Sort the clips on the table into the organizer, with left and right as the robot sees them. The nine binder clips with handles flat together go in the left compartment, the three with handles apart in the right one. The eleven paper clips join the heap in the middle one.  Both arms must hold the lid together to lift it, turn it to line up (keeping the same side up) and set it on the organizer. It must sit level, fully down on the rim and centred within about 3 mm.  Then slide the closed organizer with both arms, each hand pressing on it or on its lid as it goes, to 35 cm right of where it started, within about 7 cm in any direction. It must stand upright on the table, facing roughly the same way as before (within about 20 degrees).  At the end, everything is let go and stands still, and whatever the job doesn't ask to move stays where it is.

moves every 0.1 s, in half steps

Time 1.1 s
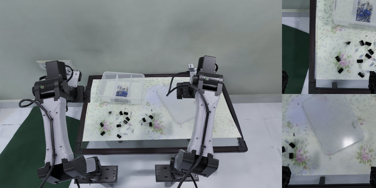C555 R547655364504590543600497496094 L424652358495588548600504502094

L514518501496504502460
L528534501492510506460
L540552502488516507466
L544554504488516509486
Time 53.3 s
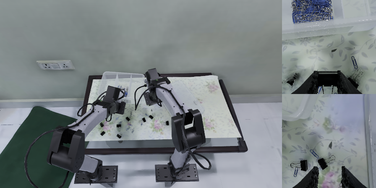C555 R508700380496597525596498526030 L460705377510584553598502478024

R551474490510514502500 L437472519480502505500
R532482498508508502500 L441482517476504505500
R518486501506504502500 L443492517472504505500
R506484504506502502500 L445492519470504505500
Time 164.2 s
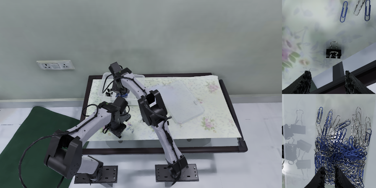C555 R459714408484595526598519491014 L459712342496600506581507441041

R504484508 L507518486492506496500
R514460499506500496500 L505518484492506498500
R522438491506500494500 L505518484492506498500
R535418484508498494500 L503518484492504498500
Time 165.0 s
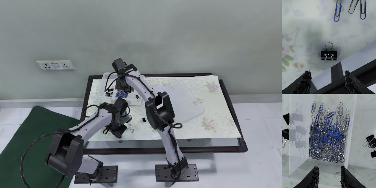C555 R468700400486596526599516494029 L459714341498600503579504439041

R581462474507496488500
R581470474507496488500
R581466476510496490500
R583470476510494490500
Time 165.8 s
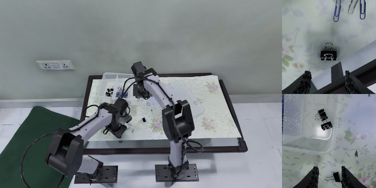C555 R494696387494597522600506499029 L459714341498600503579504439041

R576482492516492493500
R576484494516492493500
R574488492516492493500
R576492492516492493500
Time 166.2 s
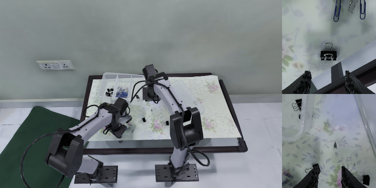C555 R507696381497597523600503502029 L459714341498600503579504439041

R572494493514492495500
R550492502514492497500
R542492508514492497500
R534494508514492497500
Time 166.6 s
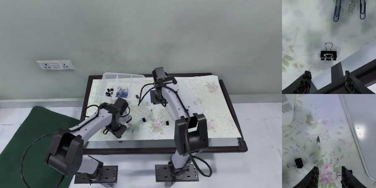C555 R516697378499597524600500504029 L459714341498600503579504439041

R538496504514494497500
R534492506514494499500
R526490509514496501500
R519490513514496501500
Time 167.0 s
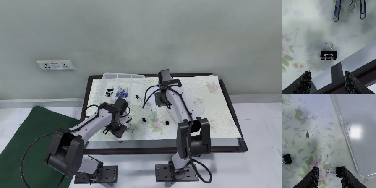C555 R522698376501597524600497506029 L459714341498600503579504439041

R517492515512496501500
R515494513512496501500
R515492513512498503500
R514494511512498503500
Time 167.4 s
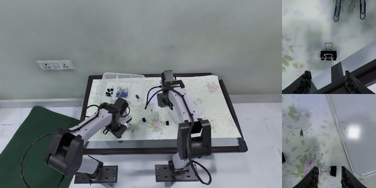C555 R525699375502597524600496507029 L459714341498600503579504439041

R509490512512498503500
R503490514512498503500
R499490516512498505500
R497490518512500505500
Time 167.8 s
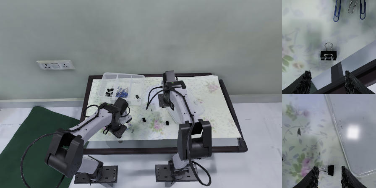C555 R526699375502597524600496508029 L459714341498600503579504439041

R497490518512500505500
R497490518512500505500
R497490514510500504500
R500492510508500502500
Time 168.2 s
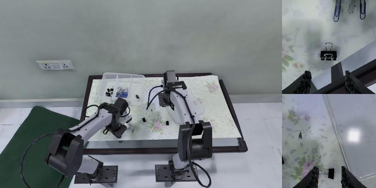C555 R526698376501596528600497507029 L459714341498600503579504439041

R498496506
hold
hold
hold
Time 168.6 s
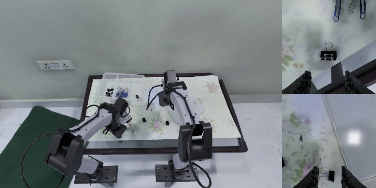C555 R526697377500595530600497507029 L459714341498600503579504439041

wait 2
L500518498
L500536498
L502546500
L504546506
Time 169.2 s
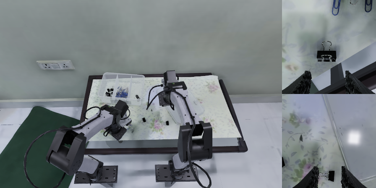C555 R526697377500595530600497507029 L459720338496600500579503439041

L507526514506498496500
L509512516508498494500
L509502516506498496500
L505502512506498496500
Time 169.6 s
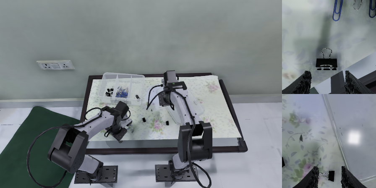C555 R526697377500595530600497507029 L459722339497600501579503439041

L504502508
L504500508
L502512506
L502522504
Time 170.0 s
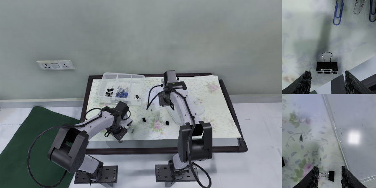C555 R526697377500595530600497507029 L459723340498600503579503439041

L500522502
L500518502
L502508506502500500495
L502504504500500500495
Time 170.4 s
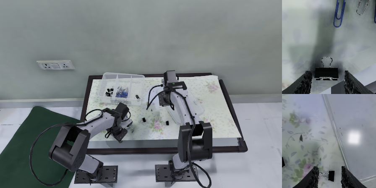C555 R526697377500595530600497507029 L460725340498600503579503439039

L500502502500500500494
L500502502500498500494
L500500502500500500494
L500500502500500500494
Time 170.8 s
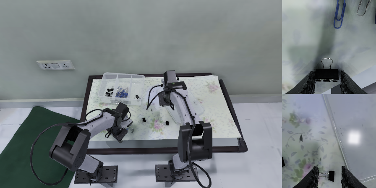C555 R526697377500595530600497507029 L460726340498600503579503439030

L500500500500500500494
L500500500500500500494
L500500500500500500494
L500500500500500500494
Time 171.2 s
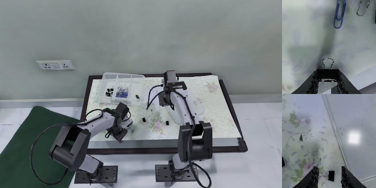C555 R526697377500595530600497507029 L460726340498600503579503439024

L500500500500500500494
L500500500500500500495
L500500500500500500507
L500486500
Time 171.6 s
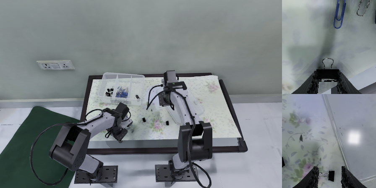C555 R526697377500595530600497507029 L460726340498600503579503439024

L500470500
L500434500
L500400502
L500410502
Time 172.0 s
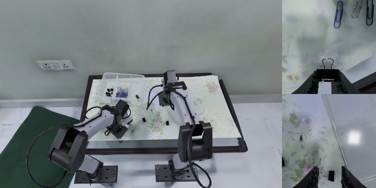C555 R526697377500595530600497507029 L460721341498600503579504439024

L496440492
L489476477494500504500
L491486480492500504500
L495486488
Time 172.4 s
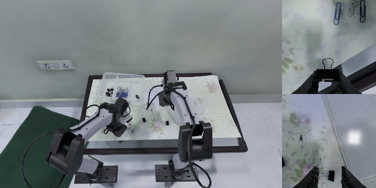C555 R526697377500595530600497507029 L460715341498600503579504439024

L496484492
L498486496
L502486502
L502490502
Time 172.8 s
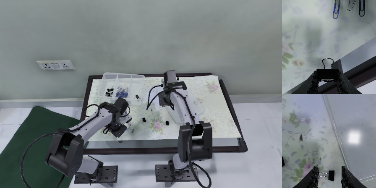C555 R526697377500595530600497507029 L459714340497600502579503439024

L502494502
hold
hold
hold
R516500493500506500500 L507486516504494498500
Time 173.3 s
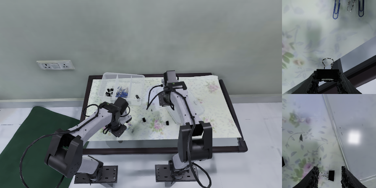C555 R526697377500596530600497507029 L459713340498600503579504439024

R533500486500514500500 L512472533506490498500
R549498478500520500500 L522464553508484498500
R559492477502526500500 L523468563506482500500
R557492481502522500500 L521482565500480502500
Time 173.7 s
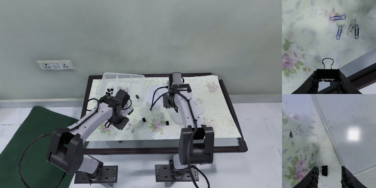C555 R533698374503596529600498499029 L464705349501600509583505444024

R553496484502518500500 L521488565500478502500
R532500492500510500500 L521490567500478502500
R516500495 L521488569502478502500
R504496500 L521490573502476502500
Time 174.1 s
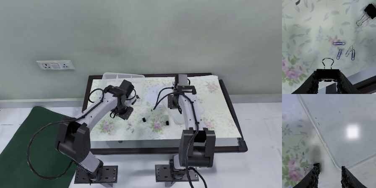C555 R538698372504596528600498492029 L469701360502599512588504452024

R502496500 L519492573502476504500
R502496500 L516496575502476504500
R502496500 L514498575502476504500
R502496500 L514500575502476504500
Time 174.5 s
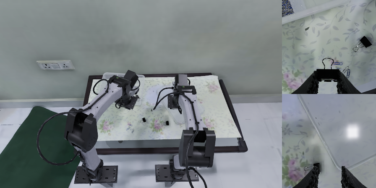C555 R538698372504596528600498492029 L475696372502599516592504461024

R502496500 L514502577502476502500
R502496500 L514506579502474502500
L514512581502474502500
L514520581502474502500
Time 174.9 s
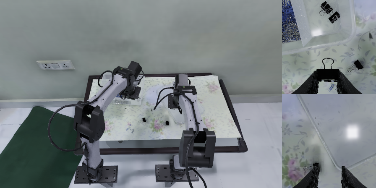C555 R538698372505596529600498492029 L480693384503598520596503471024

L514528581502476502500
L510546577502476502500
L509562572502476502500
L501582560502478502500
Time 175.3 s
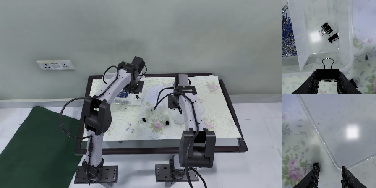C555 R538698372505596529600497493029 L483696393502598521598502481024

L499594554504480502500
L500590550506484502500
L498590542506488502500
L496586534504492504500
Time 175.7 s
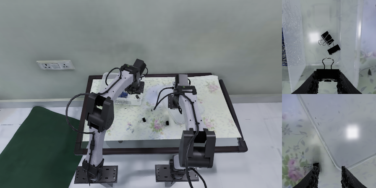C555 R538698372505596529600497493029 L484704397501598522599501487024

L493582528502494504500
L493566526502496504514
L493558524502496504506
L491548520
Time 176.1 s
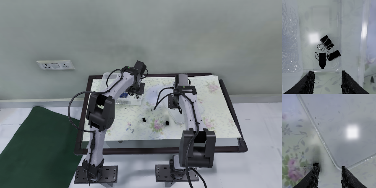C555 R538698372505596529600497493029 L485707399502597523599501487032

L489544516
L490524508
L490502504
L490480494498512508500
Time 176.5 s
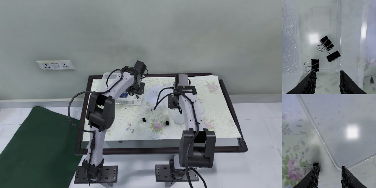C555 R538698372505596529600497493029 L485707399502597523599501488030

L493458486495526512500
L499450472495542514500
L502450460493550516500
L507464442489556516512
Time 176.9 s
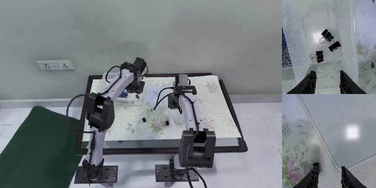C555 R538698372505596529600497493029 L484700396500598520596505472032

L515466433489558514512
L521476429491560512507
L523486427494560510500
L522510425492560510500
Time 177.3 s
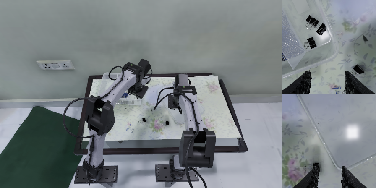C555 R538698372505596529600497493029 L487695386500599517585509447041

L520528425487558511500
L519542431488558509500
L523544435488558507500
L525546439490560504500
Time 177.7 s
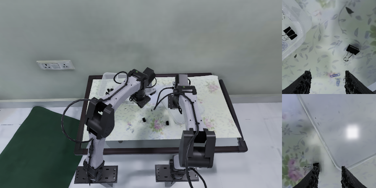C555 R538698372505596529600497493029 L489700376496599510569510428041

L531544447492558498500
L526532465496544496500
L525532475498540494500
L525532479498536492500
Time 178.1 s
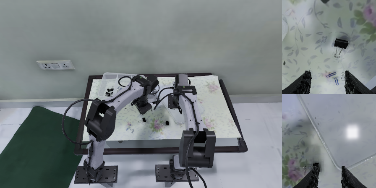C555 R538698372505596529600497493029 L492705369496600506550507413041

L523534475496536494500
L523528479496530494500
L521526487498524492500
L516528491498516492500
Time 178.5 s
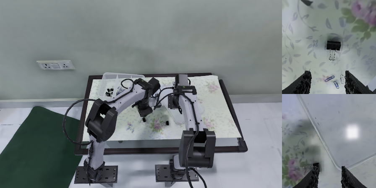C555 R538698372505596529600497493029 L493708367496600505539506408041

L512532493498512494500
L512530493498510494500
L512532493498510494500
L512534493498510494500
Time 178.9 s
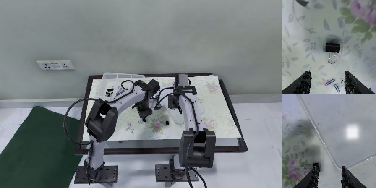C555 R538698372505596529600497493029 L493711367497600505537506407041

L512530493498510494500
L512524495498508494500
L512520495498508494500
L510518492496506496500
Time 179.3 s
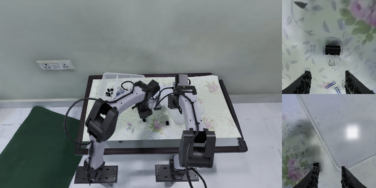C555 R538698372505596529600497493029 L494712367498600505536506407041

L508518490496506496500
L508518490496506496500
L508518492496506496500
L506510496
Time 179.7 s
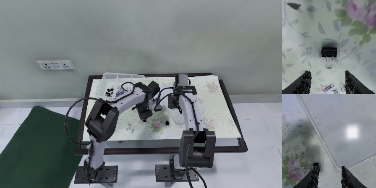C555 R538698372505596529600497493029 L494713366499600504534504406041

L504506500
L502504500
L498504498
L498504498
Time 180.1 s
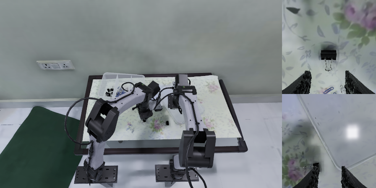C555 R538698372505596529600497493029 L495714366501600504533504406041

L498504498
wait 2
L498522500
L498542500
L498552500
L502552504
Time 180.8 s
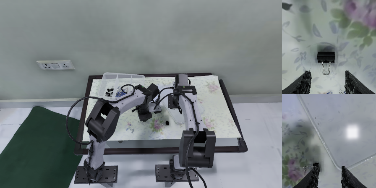C555 R538698372505596529600497493029 L494718365500600503533503406041

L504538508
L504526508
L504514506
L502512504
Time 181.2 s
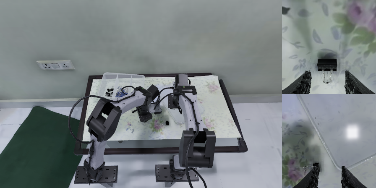C555 R538698372505596529600497493029 L495721366501600504533504406041

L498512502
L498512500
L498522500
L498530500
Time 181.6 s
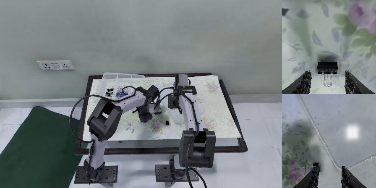C555 R538698372505596529600497493029 L495722366501600504533504406041

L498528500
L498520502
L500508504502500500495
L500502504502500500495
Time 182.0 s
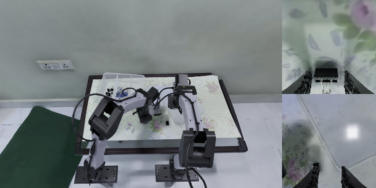C555 R538698372505596529600497493029 L495725366500600503533503406038

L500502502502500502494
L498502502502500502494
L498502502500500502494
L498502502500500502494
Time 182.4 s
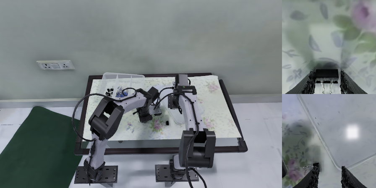C555 R538698372505596529600497493029 L495726366500600504533503406030

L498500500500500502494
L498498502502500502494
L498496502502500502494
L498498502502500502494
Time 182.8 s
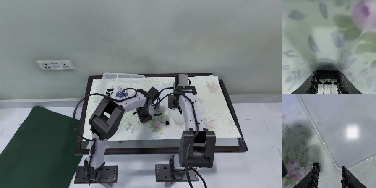C555 R538698372505596529600497493029 L495726366500600503533503405024

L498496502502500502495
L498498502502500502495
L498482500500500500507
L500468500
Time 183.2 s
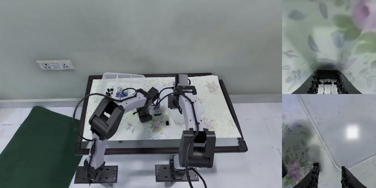C555 R538698372505596529600497493029 L495726366500600503532503405024

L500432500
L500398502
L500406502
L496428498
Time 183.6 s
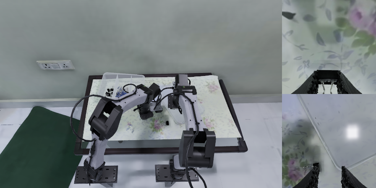C555 R538698372505596529600497493029 L496718367500600503532503405024

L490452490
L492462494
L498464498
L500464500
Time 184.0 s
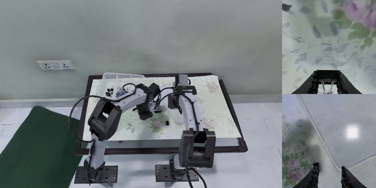C555 R538698372505596529600497493029 L495717366498600501532502405024

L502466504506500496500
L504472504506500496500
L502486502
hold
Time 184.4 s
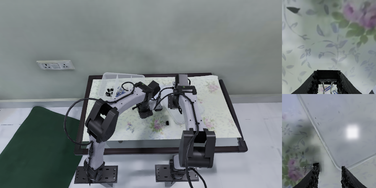C555 R538698372505596529600497493029 L495712366500600504532504405024

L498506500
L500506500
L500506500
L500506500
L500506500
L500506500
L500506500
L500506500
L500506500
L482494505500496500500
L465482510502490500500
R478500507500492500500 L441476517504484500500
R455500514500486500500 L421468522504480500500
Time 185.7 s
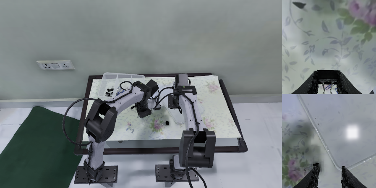C555 R538697373504595529600498493029 L492711368501600505536504407024

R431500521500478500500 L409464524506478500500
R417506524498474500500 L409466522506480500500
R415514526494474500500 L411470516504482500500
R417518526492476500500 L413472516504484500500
